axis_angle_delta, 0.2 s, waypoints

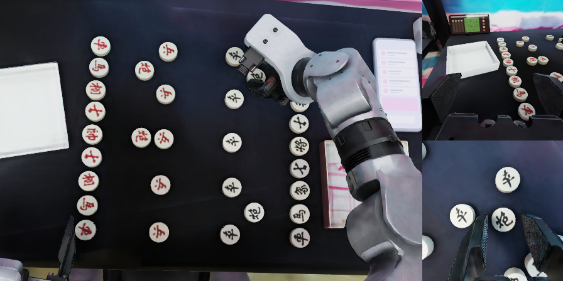R 380 -125 16, 29 40 -87, 80 -60 -1, 35. L 164 147 92, 95 -12 -29, -13 -99 -1, 82. Camera 142 9 701, 20 -10 -97, 4 -99 11

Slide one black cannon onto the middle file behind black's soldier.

right position: -0.1 0.0 -0.3; rotation: 0.18 0.73 0.66 0.4; gripper: 1.9
